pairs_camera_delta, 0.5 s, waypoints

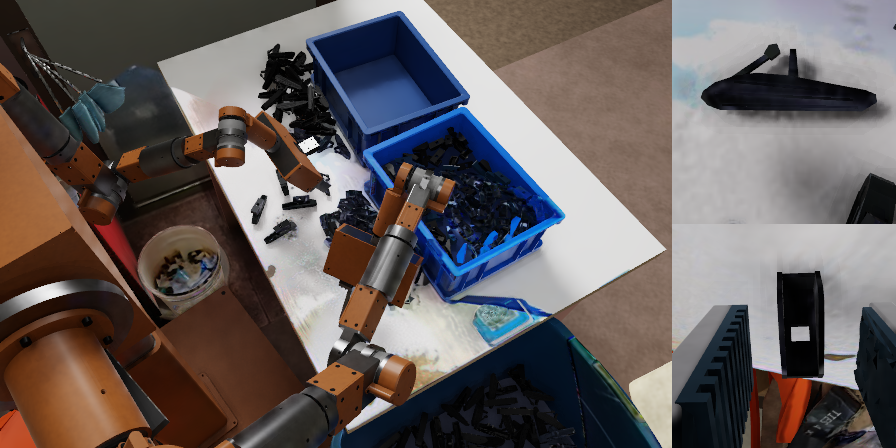R 33 174 999, -28 88 39, 89 39 -25, 28. L -51 -116 1147, 43 23 88, 52 73 -44, 88. Camera 988, 0 -52 -86

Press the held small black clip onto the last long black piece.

R: position x=+0 y=+3 z=-5 rotation rx=+7.6 ry=+3.4 rz=-2.2 grip=+16 | L: position x=+4 y=+7 z=+20 rotation rx=+0.6 ry=+0.2 rz=+0.5
